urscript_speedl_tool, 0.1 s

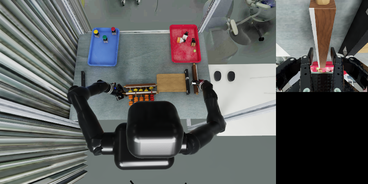R 451 1202 464, 0 83 56, -100 0 1, 43. L -118 1220 358, 63 78 -2, -7 8 99, 21. Camera 1247, -1 96 30, 100 2 0

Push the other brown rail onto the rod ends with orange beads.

speedl(in_tool([0.013, 0.000, 0.017, 0.00, 0.00, 0.00]), a=5) # right
rq_move(129) # right
speedl(in_tool([0.000, 0.000, 0.000, 0.00, 0.00, 0.00]), a=5) # left
rq_move(255) # left
